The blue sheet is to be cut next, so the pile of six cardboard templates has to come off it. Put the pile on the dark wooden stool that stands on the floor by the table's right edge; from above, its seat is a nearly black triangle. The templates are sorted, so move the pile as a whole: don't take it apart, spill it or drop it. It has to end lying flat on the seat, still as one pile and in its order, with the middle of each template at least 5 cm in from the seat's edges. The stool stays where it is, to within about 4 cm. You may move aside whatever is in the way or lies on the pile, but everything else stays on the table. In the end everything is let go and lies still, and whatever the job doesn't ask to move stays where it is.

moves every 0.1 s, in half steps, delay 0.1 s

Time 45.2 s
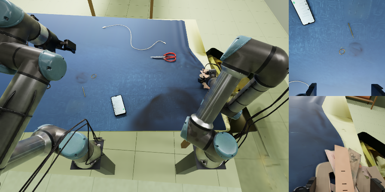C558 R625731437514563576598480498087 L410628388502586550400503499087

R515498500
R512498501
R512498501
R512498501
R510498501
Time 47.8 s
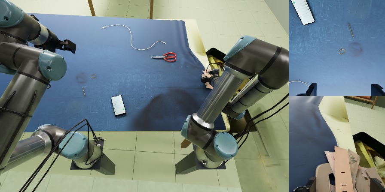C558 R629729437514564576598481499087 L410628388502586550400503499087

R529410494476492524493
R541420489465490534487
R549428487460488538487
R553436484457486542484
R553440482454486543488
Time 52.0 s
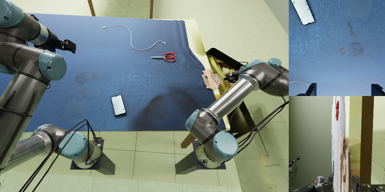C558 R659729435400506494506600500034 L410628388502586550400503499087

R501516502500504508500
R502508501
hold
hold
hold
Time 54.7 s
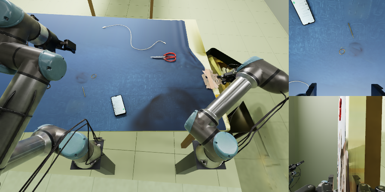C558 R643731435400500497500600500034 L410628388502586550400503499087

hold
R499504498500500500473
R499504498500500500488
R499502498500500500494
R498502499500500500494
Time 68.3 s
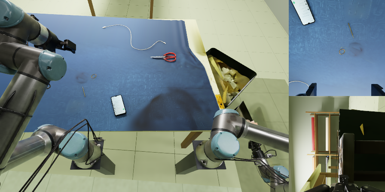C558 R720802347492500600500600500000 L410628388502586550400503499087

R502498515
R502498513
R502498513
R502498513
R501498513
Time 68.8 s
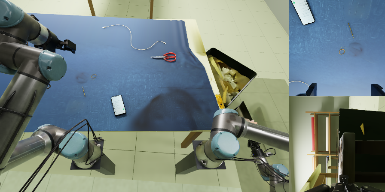C558 R720802349492500600499600500000 L410628388502586550400503499087

R501498513
R501498511
R502496507
R502496507
R503496505
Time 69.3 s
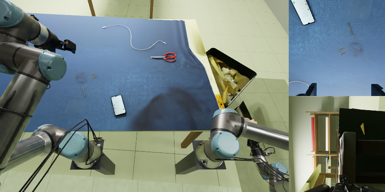C558 R720802351492500600499600500000 L410628388502586550400503499087

R502498507
R502498507
R502498507
R502498507
R502498507
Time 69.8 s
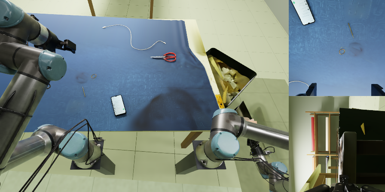C558 R720802352492500600499600500000 L410628388502586550400503499087

R502498507
R502498507
R502498507
R503498505
R501498502
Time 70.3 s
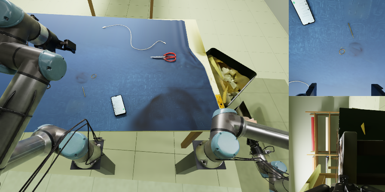C558 R720802354492500600499600500000 L410628388502586550400503499087

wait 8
R500496492
R501492484
R501484475498500501514
R501476469494500500500
R495456467479500500521
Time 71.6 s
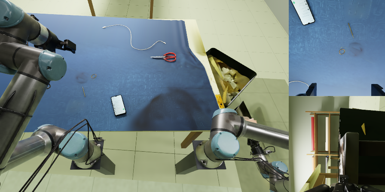C558 R720801352492500600500600500000 L410628388502586550400503499087

R488436469467500499521
R482418470455500497533
R478404469447502497526
R478396469441502495540
R476392468439502495538
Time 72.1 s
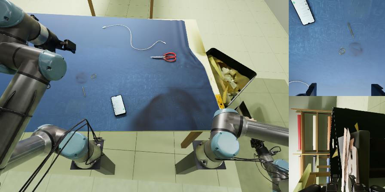C558 R718791348492518598501598482025 L410628388502586550400503499087

R476390468437502494540
R476390468437502494538
R479404473445502497540
R481418478451502496529
R486444483468502497524
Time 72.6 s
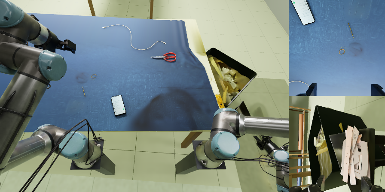C558 R715775343493547588503588453068 L410628388502586550400503499087

R490464491480500498514
R495482494488500499505
R496492499
hold
hold
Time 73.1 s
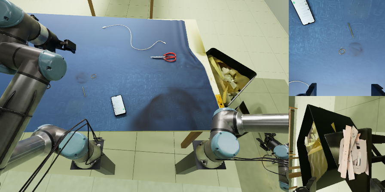C558 R714769342494557582504582443087 L410628388502586550400503499087

hold
hold
hold
hold
hold
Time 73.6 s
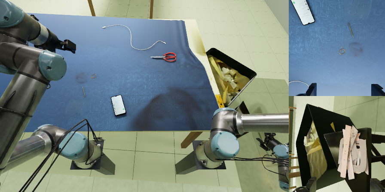C558 R713769342494558581504581442087 L410628388502586550400503499087

hold
hold
hold
hold
hold
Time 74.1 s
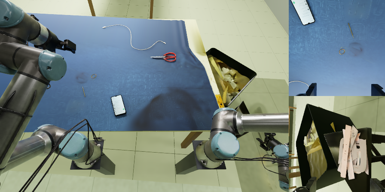C558 R713769342494558581504582442087 L410628388502586550400503499087

hold
hold
hold
hold
hold
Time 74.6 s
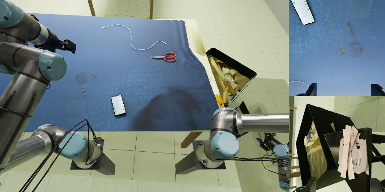C558 R713769342494558581504582442087 L410628388502586550400503499087

done
